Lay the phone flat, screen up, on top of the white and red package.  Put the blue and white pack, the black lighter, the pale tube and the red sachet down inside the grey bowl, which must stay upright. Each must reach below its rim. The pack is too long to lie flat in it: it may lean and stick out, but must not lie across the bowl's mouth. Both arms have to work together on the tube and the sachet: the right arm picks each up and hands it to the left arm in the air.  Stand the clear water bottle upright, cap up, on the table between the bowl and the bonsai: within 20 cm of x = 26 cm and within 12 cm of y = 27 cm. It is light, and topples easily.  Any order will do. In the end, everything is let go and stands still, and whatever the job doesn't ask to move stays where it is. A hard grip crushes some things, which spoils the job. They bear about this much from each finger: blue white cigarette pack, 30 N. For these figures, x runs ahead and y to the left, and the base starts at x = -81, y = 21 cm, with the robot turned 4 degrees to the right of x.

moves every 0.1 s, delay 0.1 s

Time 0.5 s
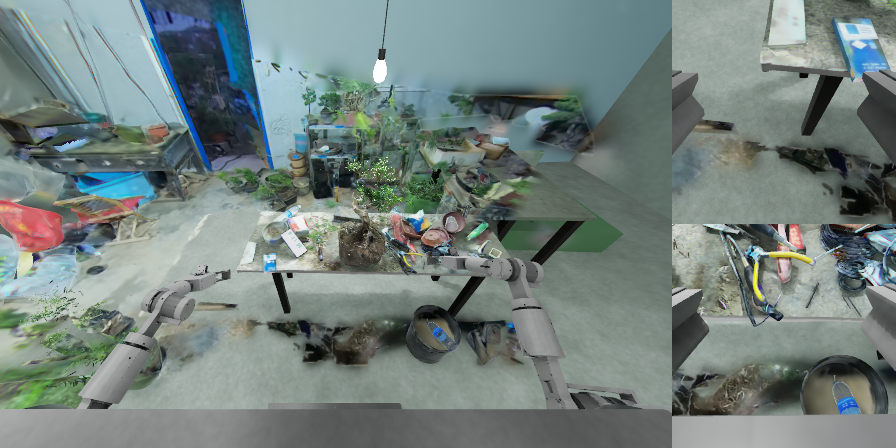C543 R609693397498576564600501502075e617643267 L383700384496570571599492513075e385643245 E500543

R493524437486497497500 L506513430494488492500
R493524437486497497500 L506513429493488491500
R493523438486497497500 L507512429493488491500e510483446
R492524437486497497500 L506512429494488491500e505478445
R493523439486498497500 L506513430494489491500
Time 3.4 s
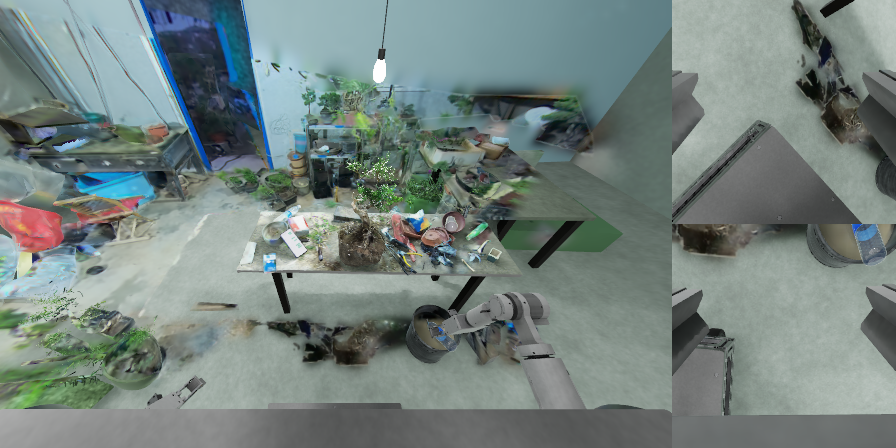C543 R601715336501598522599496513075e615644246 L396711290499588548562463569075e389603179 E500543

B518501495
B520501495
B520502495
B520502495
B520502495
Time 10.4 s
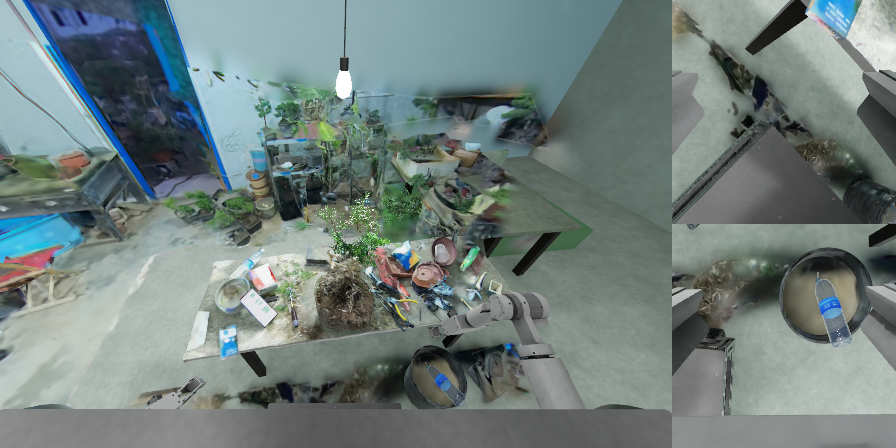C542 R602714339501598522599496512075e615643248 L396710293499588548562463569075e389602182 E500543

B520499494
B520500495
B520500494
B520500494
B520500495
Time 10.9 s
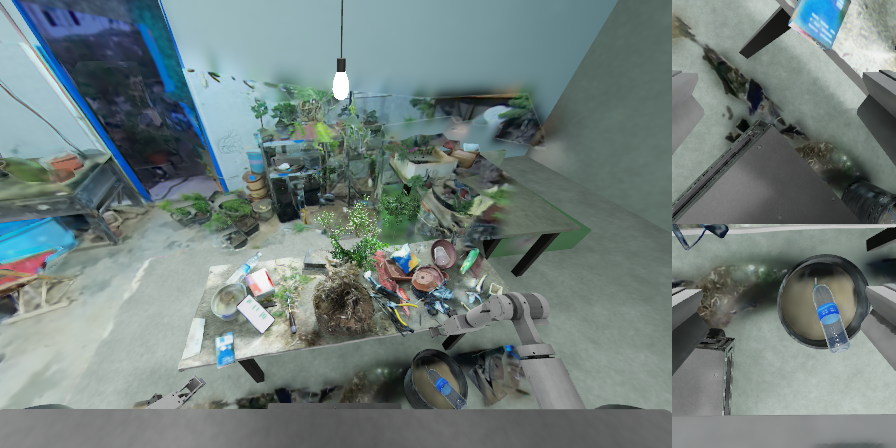C543 R599713337502598522599496511075e612642246 L393709293499588548563463569075e385602182 E500543

B520500495
B520500495
B520500495
B520499495
B520499494
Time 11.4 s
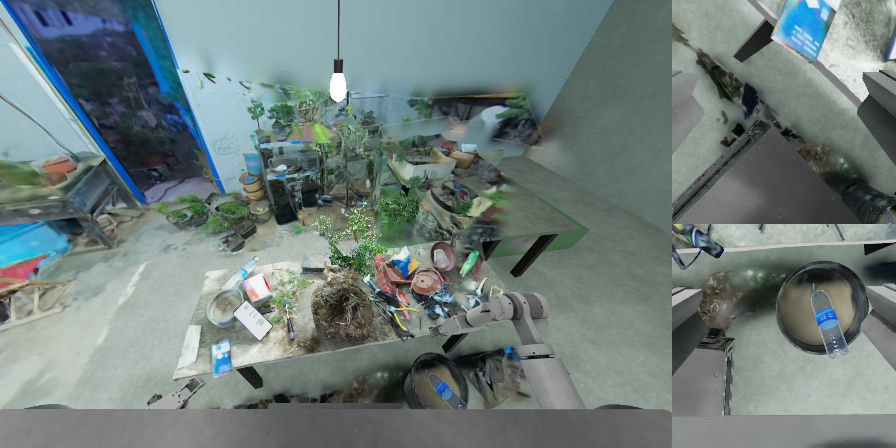C543 R601713337501598522599496512075e614642245 L395709291499588548562463569075e388601179 E500543

B520499494
B520500494
B520500495
B520500495
B520500495
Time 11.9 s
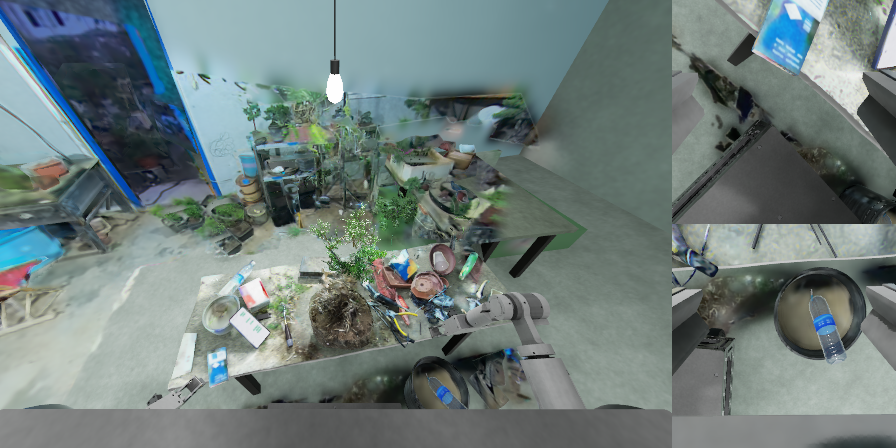C543 R599713336502598522599496511075e612642245 L393709293499588548563463568075e385602181 E500543

B520500495
B520500495
B520499494
B520499494
B520499495
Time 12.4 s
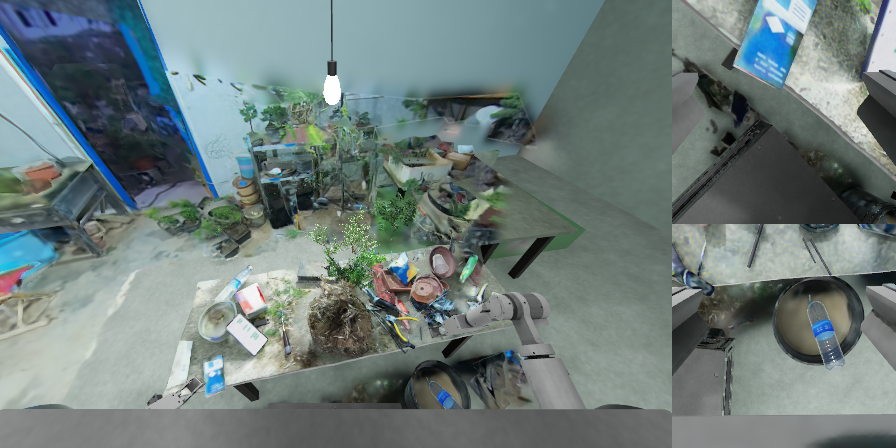C543 R599713338501598522599496512075e613642247 L394709293499588548562463569075e387602181 E500543

B520500495
B520500495
B520500494
B520500494
B520500495
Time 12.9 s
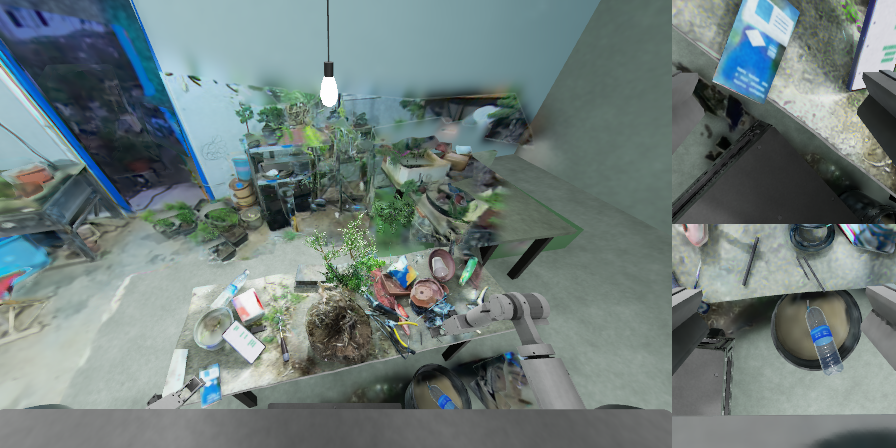C543 R599713337501598522599496512075e613642246 L394710292499588548562463569075e387602180 E500543

B520500495
B520500495
B520499495
B520499494
B520499494
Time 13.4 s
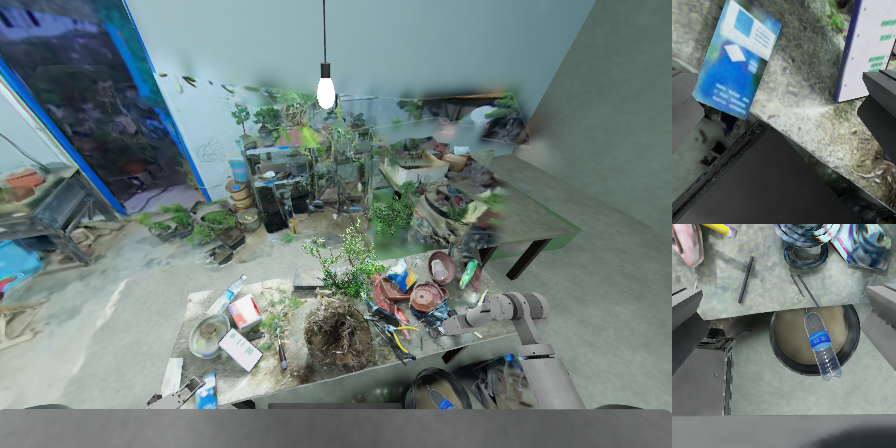C543 R598714334502598522599496511075e611642243 L392710290499588548563463569075e384602179 E500543

B520500495
B520500495
B520500495
B520500494
B520500494
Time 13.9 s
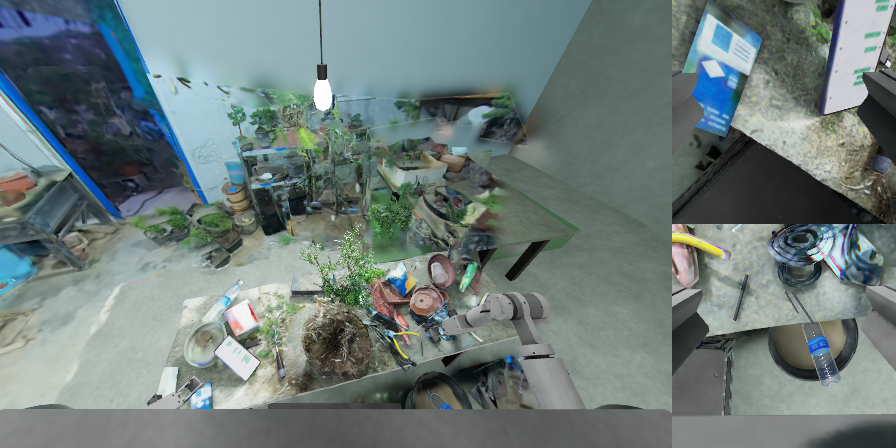C543 R597715335501598522599496512075e610644244 L392711290499588548562463569075e384604178 E500543

B520500494
B520500495
B521500495
B521500495
B521499495
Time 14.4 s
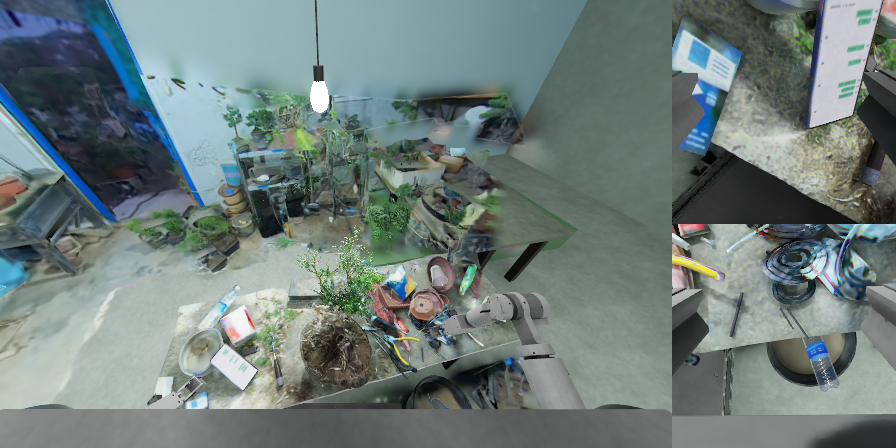C543 R599714336501598522599496513075e613643245 L394710290499588548562463569075e388602179 E500543

B520499495
B520499495
B520500494
B520500494
B520500495
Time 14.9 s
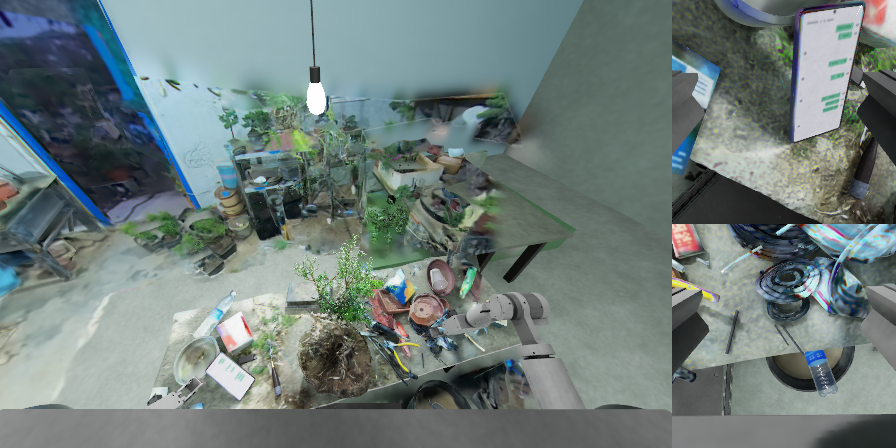C542 R600713340501598522599496513075e614642249 L394710294498588548562463569075e388602182 E500543

B520500495
B520500495
B520500494
B515499496
B510499497
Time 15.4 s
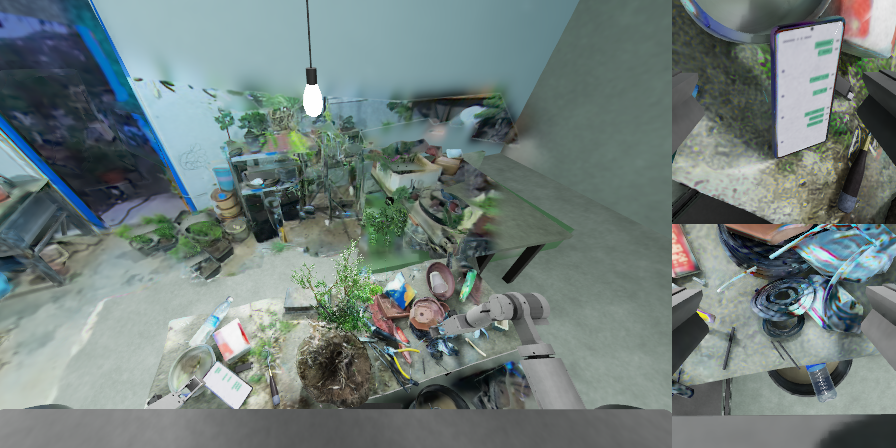C543 R599714336501598522599496512075e613643245 L394710292499588548562463569075e387602179 E500543

B506499498
hold
hold
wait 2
L502505502501500499500
L504510504501501498500
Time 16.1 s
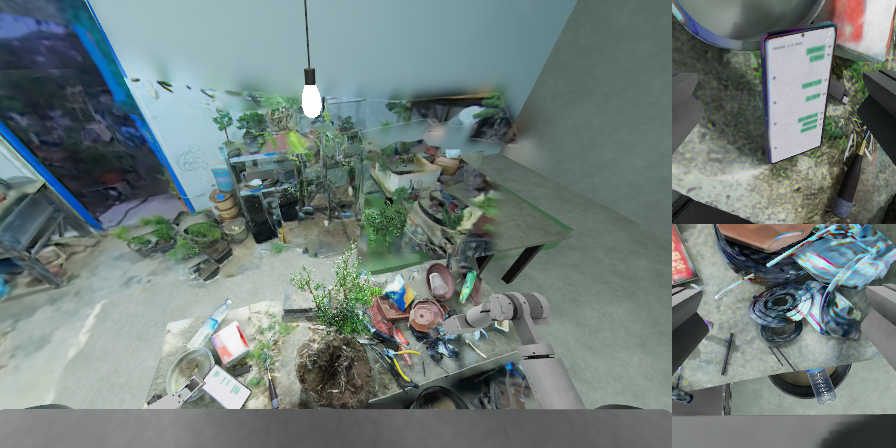C543 R602711336501598522599496512075e616640245 L396709290499588548562463569075e388601180 E500543

L508522507503503497500e477511510
L513532511504505496500e473516515
L512532514503506497500
L511532517503504497500
L508526519502502499500
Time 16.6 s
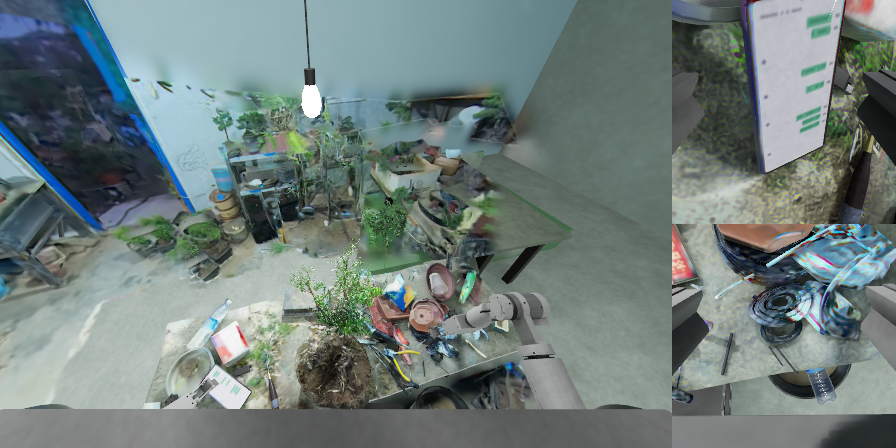C543 R602711336501598522599496512075e616640245 L402724295508585552564456563075e382608187 E500543

L505523518e492520521
L504519515e489517519
L503515515
L503511511
L503508508
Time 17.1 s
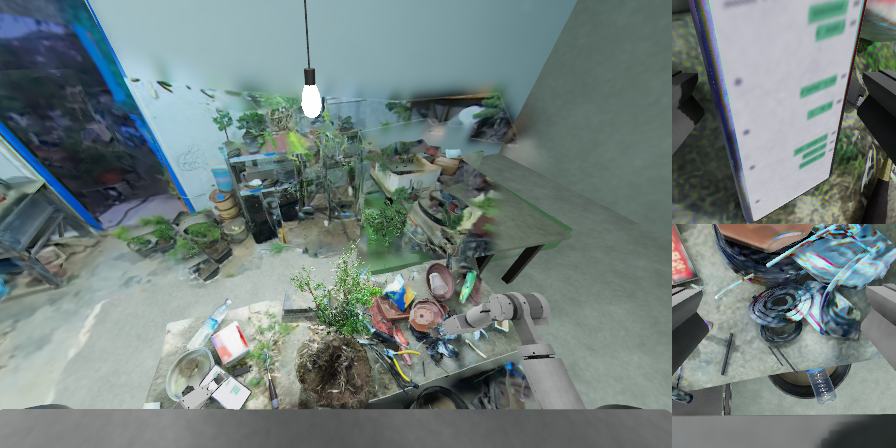C543 R602711336501598522599496512075e616640245 L404734303508585552565456562075e379616195 E500543

L501504504e492503506
Le491500503
hold
hold
hold
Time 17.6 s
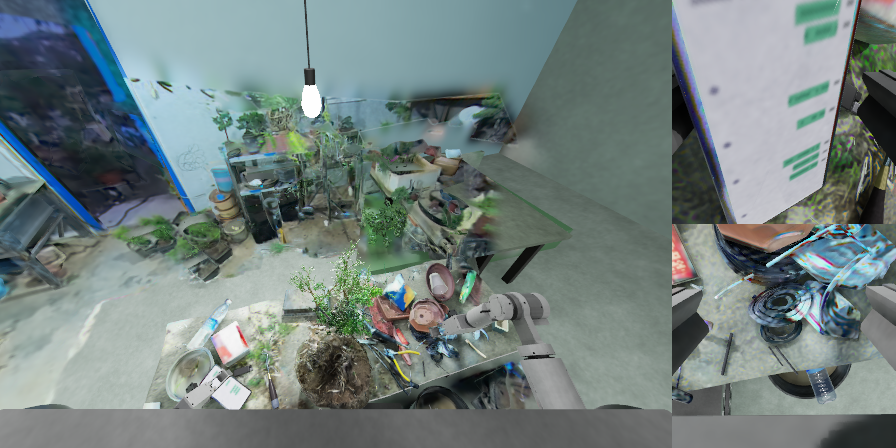C543 R602711336501598522599496512075e616640245 L405734304508584553564455562075e378618197 E500543

hold
hold
L500502501
L500504502
L501505504
L501507505e491505509
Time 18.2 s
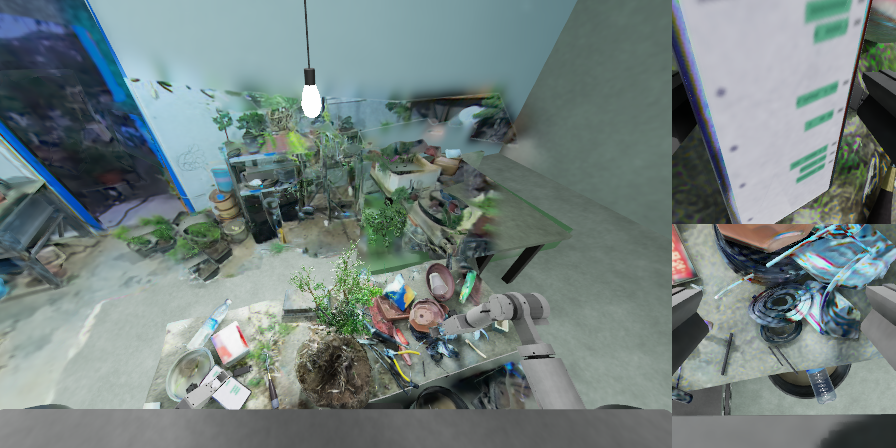C543 R602711336501598522599496512075e616640245 L405736304508585552564456562075e378619198 E500543

L501508506e489505510
L500507506
L501506505
L500505503
L500502502e494501504
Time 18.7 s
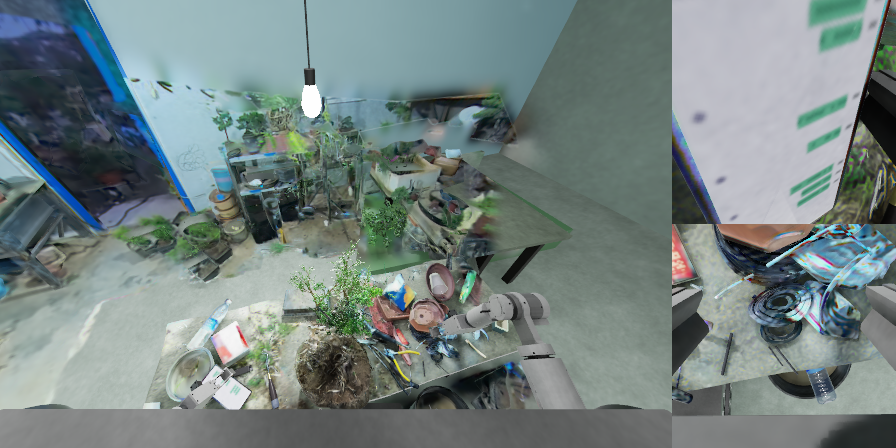C543 R602711336501598522599496512075e616640245 L405740307508585552565456562075e376621202 E500543

Le493500503
hold
hold
hold
L500500500500500500482
L500500500500500500482
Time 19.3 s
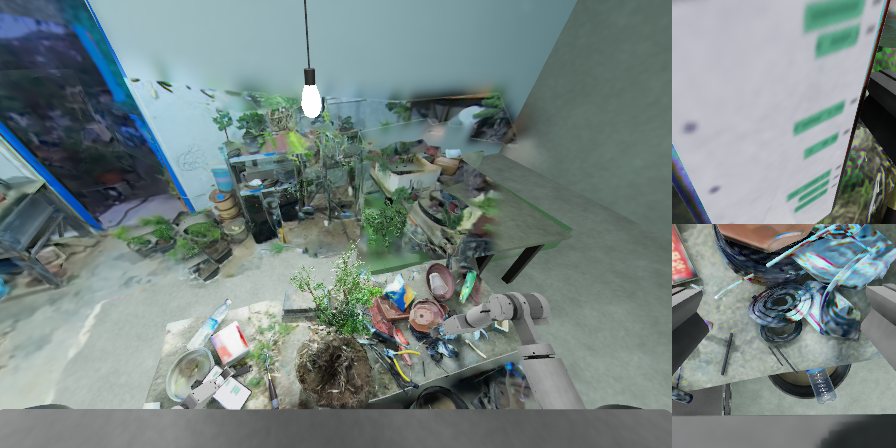C543 R602711336501598522599496512075e616640245 L405740307508585553564455562070e375622203 E500543

L500500500500500500487
hold
Le491499503
Le491499503
hold
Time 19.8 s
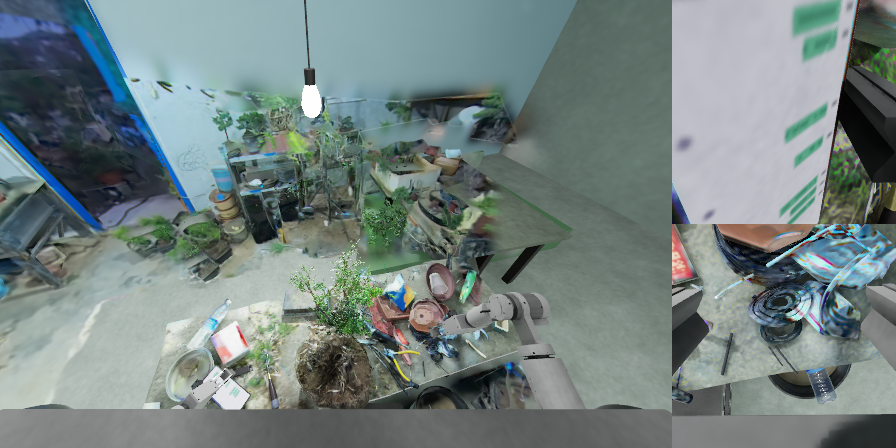C543 R602711336501598522599496512075e616640245 L405740307508584553564455562055e374622204 E500543

hold
hold
hold
L500499500502501499500
L501499500505503498500
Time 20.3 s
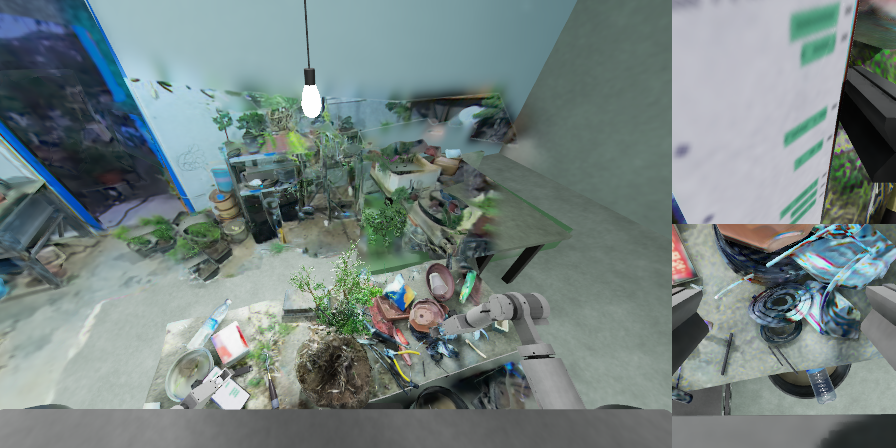C543 R602711336501598522599496512075e616640245 L405739308509584554565454561055e375621203 E500543

L501499501506504498500
L503498501507504497500
L502498500508504497500
L504498500508505497500
L506498501508505496500
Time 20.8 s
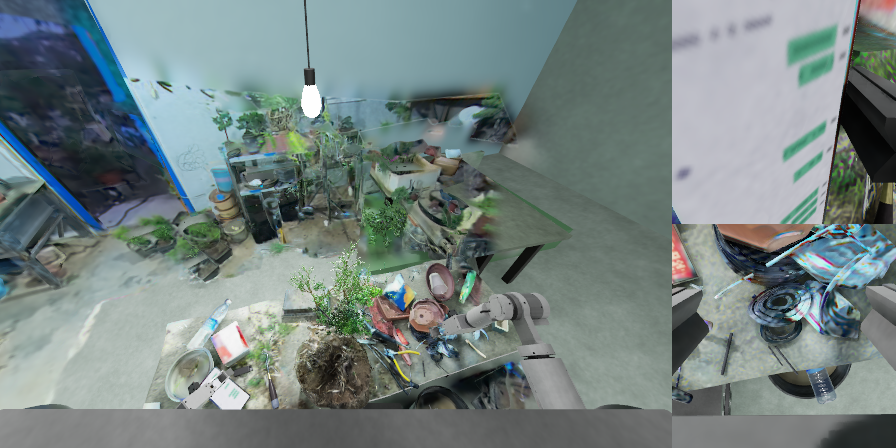C543 R602711336501598522599496512075e616640245 L405739308517575563567444549055e384620198 E500543

L503499501507504496500
L503498500506503497500
L502498500505503498500
L503499500503502498500
L502500499
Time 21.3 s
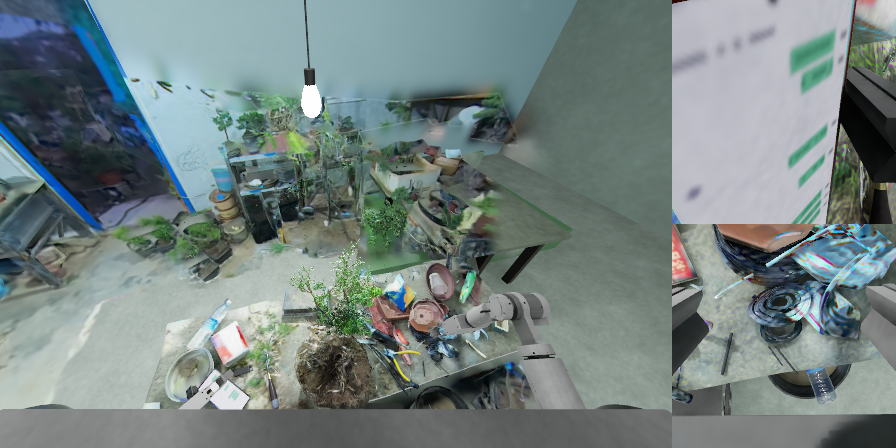C543 R602711336501598522599496512075e616640245 L405738309523568569567438539055e393621198 E500543

L502500498
L502500499
hold
L501499499
L501499499
hold
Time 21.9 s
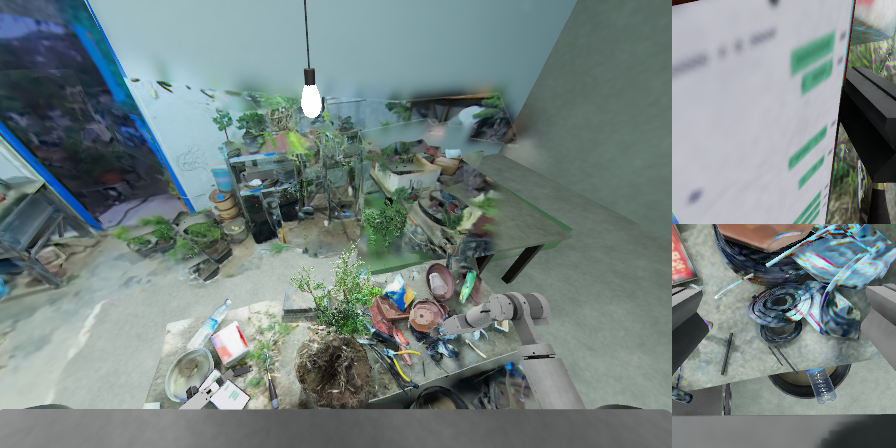C543 R602711336501598522599496512075e616640245 L406738309524568570567437539055e394622198 E500543

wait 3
L500500500500500500519
L500499500500500500519
L500499500500500500514
L500499500
L500499499498499500500
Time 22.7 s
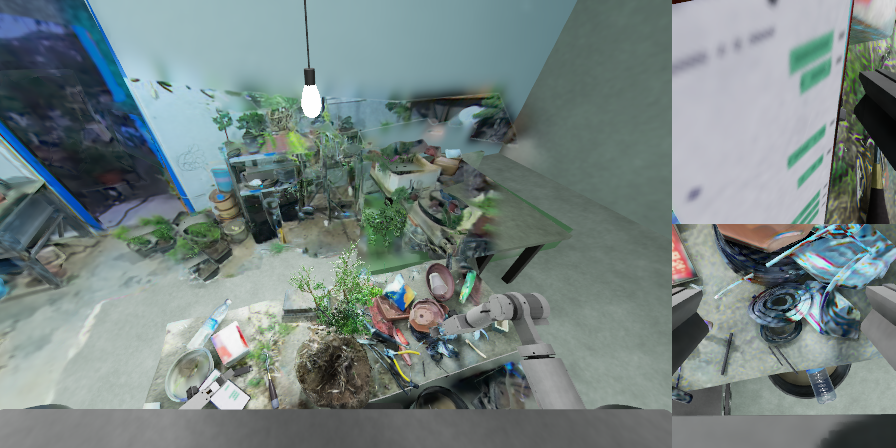C543 R602711336501598522599496512075e616640245 L406738309524568570567437539073e392621198 E500543

L499500498496499500500e484496497
L500500496495499501500e478495497
L497500495494498502500
L498500494493498501500
L498500495493498501500
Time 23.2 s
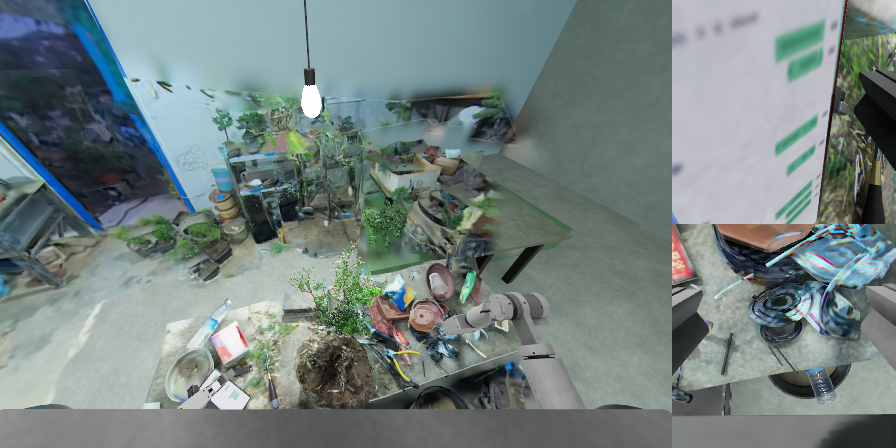C543 R602711336501598522599496512075e616640245 L406738307521574563566441547073e382619198 E500543

L498500495493498501500
L498500495493498501500
L498500496495499501500
L499500497496499501500
L499500498
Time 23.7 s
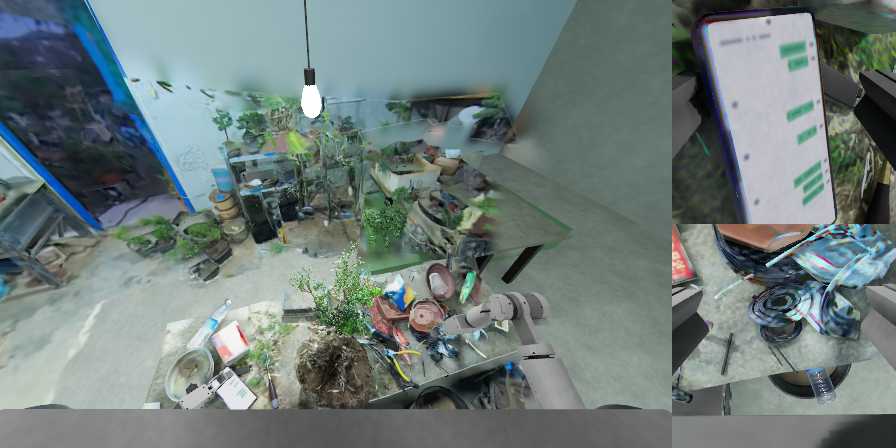C543 R602711336501598522599496512075e616640245 L406738305518581555565448556073e368618201 E500543

hold
hold
hold
L499494496
L498488494
L497486494501499502491
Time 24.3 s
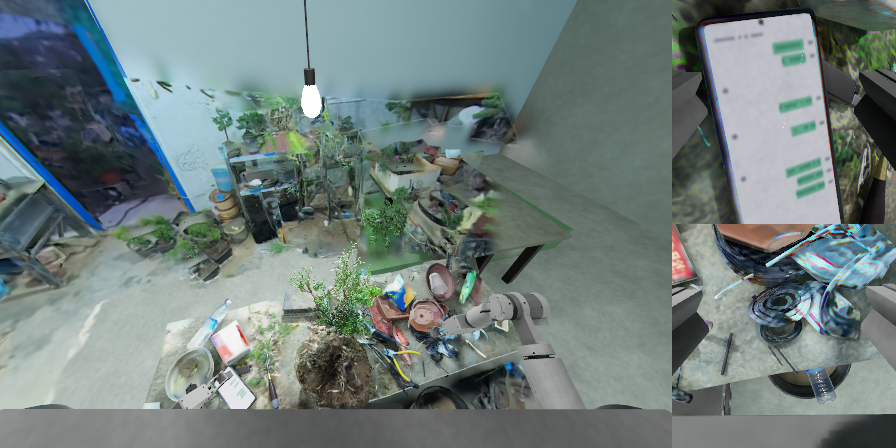C543 R602711336501598522599496512075e616640245 L405735304518581555565448556073e369617200 E500543

L497486494501497504491
L497493501502493510460
L497498507504491515467
L498499510504489516460e563509497
L499498512505488517474e543513511
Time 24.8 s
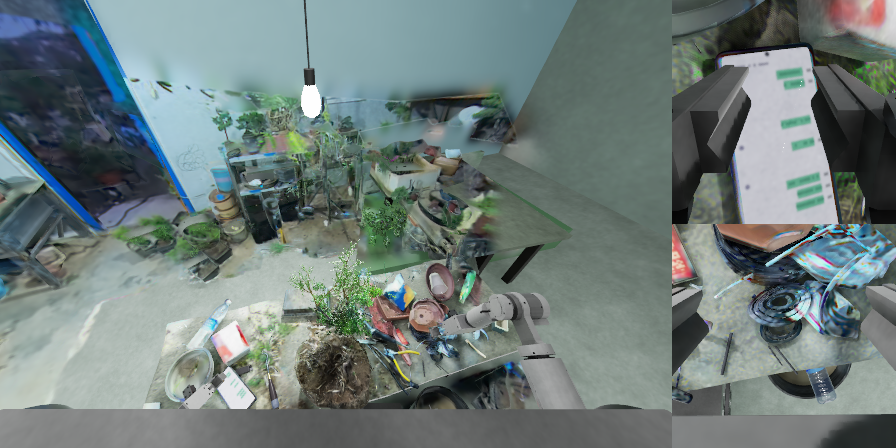C543 R602711337501598522599496513075e616640245 L403732305493580560565458563019e385618196 E500543

L500498511505489517488
L499497513505490518500
L500498513504490516505e507526538
L499498513504492513505e506524539
L497503511503495508505
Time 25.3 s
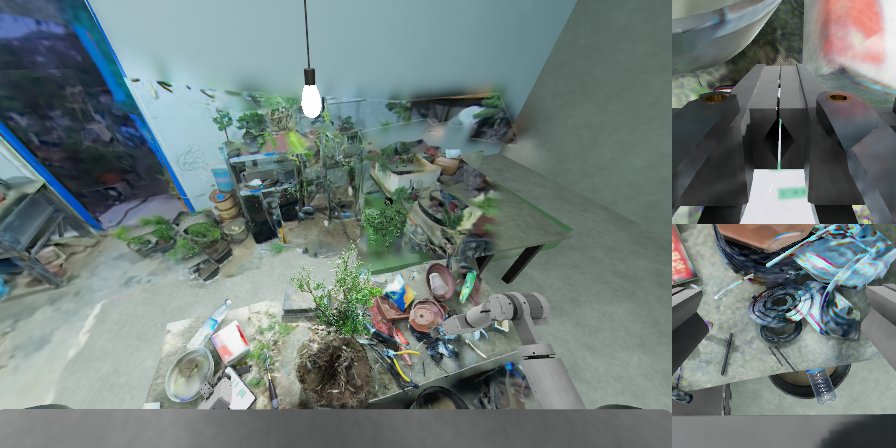C543 R602711336501598522599496512075e616640245 L402732311459568561562472573001e397627209 E500543

L495508511501498504505
L495509509500500501505e488509519
L496507507500500500505e482508518
L496504504500500500505
L499501502500500500505
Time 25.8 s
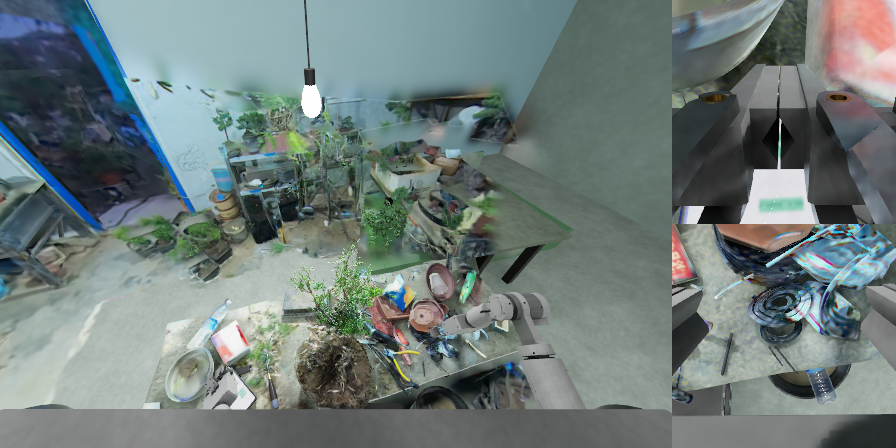C543 R602711336501598522599496512075e616640245 L399735315455566561562473574001e395633219 E500543

L500500500500500500505
L500500500500500500505
L500501501500500500505
L500502501500500500505
L499503502500500500505
L499503502500500500505e488505513
L499503502500500500505e485505515
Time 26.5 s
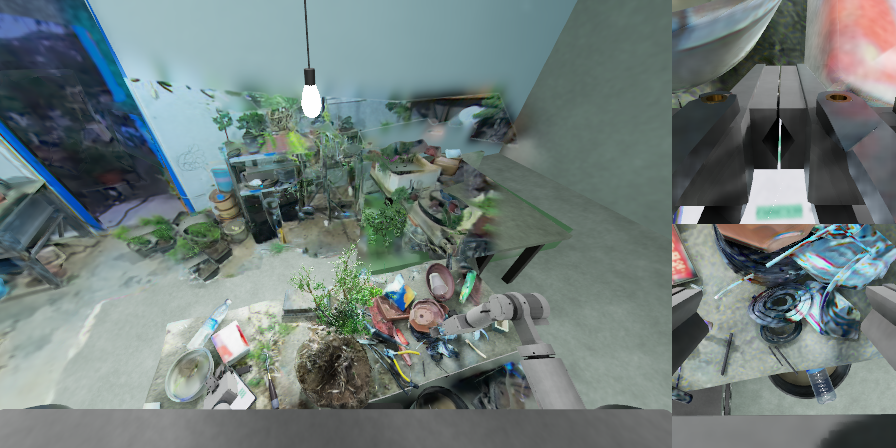C543 R602711336501598522599496512075e616640245 L400737315456566560561473574001e394633221 E500543

L500502501500501500505
L499501502500500500505
L499502502500500500505
L499503503500500500505e493503511
L499503502500500500505e492504513
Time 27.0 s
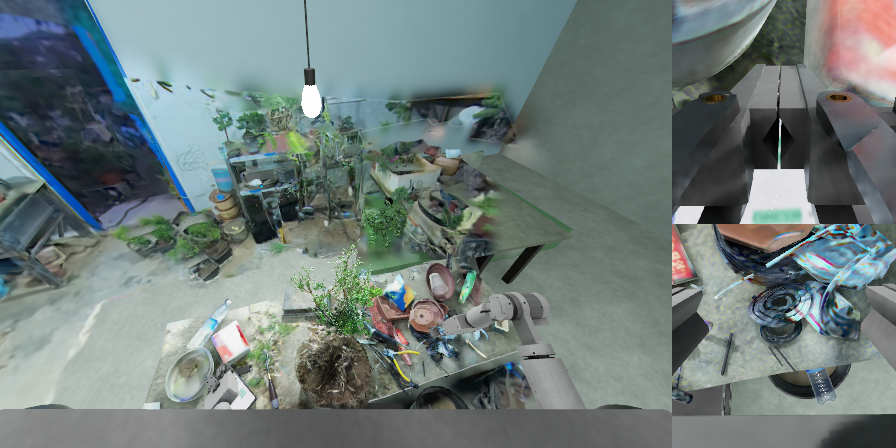C543 R602711336501598522599496512075e616640245 L399738316456566561562473574001e390635225 E500543

L498502503500500501505
L499503502500500500505
L500502502501500500505
L499502502500500500505
L499503502499500500505e494502509
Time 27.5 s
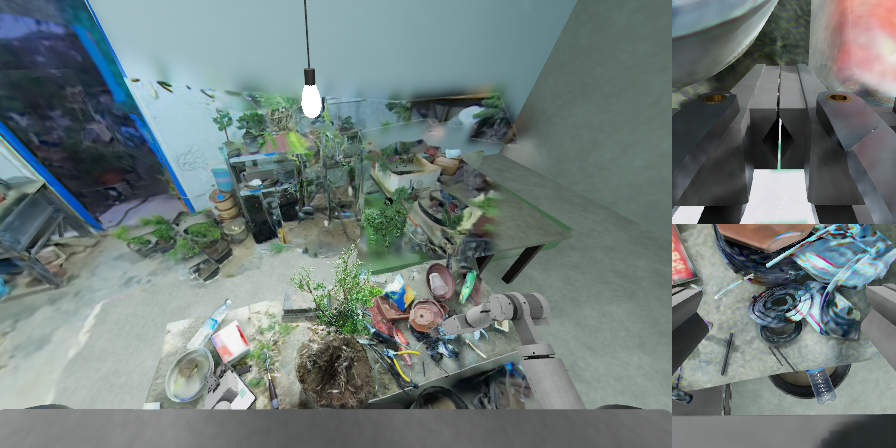C543 R602711336501598522599496512075e616640245 L398739316455566561562473574001e389636228 E500543

L499503502500500500505e493502510
L499502502500500500505
L501501500499500499505
L502500498499500499505
L503500497499500499505
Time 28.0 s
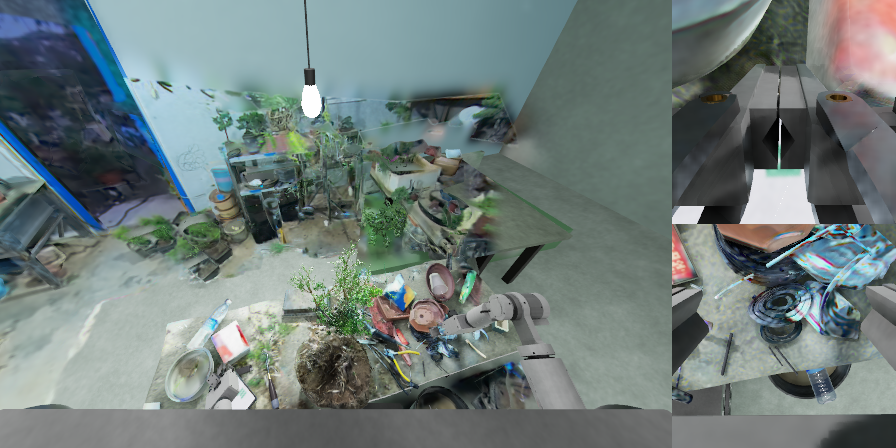C543 R602711336501598522599496512075e616640245 L399740318456567560561473574001e387636231 E500543

L503500498498500499505
L503500498498501499505e494501505
L503501497498501498505e491500505
L502501497497501498505
L503500497496501498505
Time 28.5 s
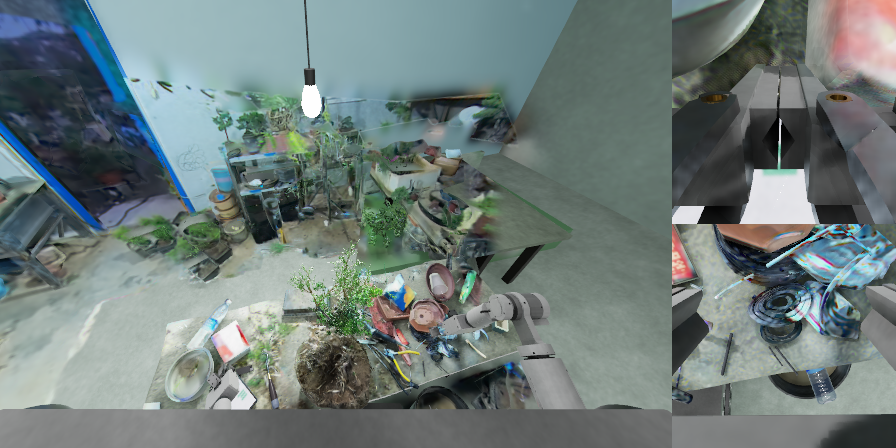C543 R602711336501598522599496512075e616640245 L400740316458570558562475575001e384636231 E500543

L503500497496500497505
L503501497495501496505
L503501497493502495505e482498504
L502501497492501494505e479498506
L502501497493501494505
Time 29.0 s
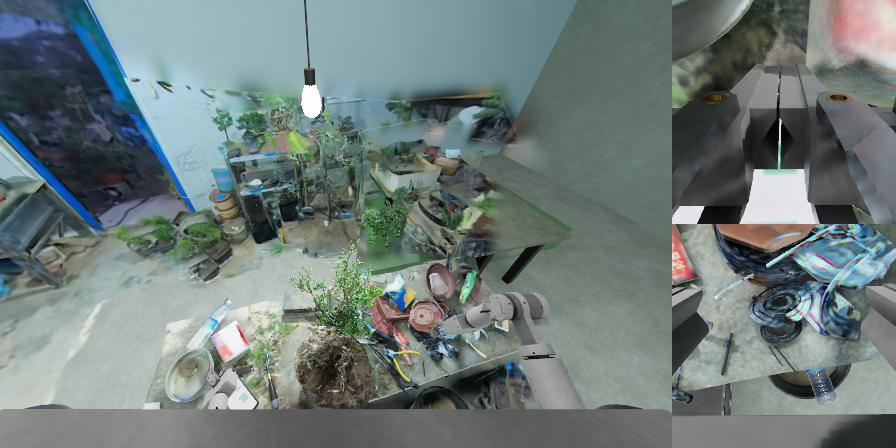C543 R602711336501598522599496512075e616640245 L402741314465579550562479576001e378635231 E500543

L502501497492502494505
L504501497491502493505
L503502497491501493505
L503501497493501494505
L502501498491501493505
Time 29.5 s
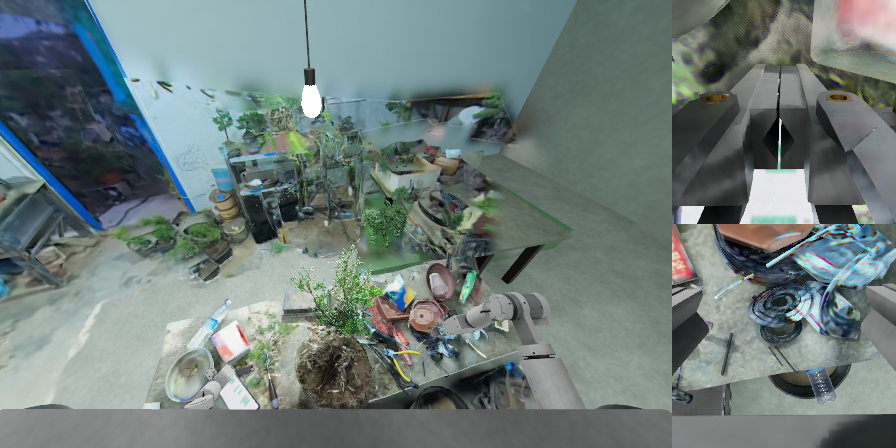C543 R602711336501598522599496512075e616640245 L404741313477590538562483577001e371634233 E500543

L503502497487502492505
L502502497490500493505
L502501498490500493505
L503502497487502492505
L502501500491501494505
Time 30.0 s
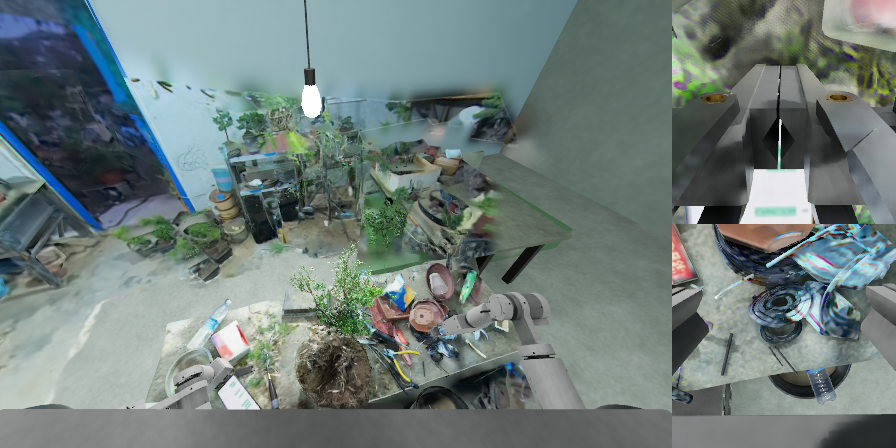C543 R602711336501598522599496512075e616640245 L405743310491598518563492577001e365634240 E500543

L501501500494500497505
L501502498494500498505
L502502498495500499505
L501502499496500499505
L502501498497500499505
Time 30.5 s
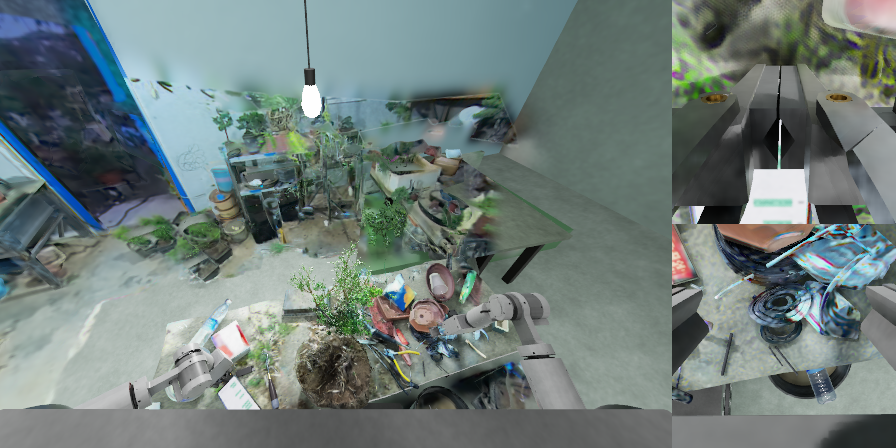C543 R602711336501598522599496512075e616640245 L406743310496600508563497577001e364635246 E500543

L502500498499500500505
L502501497499500500505
L502501496498500500505
L501501496499500500505
L501501497499500500505
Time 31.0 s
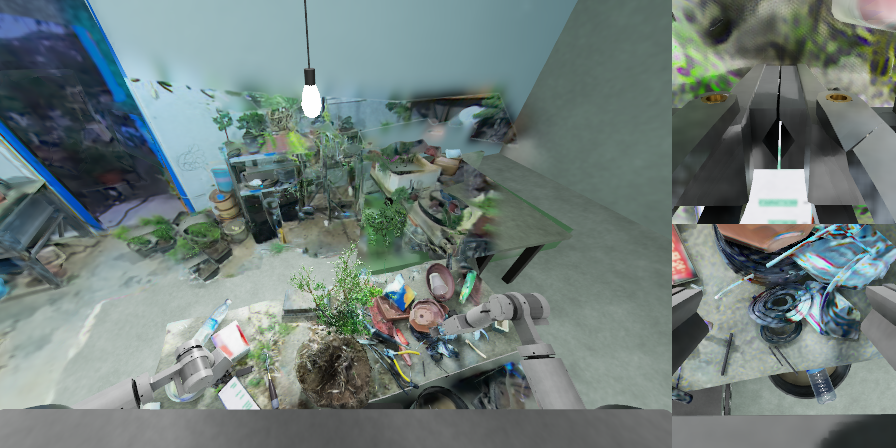C543 R602711336501598522599496512075e616640245 L406743309495600506563499578001e364635248 E500543

L502500497499500500505
L502500497500500499505
L502500497500500499505
L502500497499500500505
L503500496499500500505
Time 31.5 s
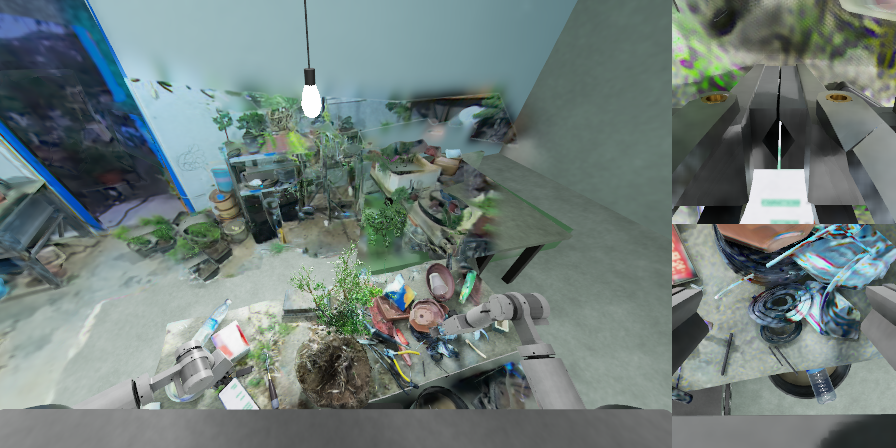C543 R602711336501598522599496512075e616640245 L406744308495600505563499578001e364635247 E500543

L503500497500500500505
L502500496500500500505
L501500497500500500505
L502500498500500500508
L503500498500500500508
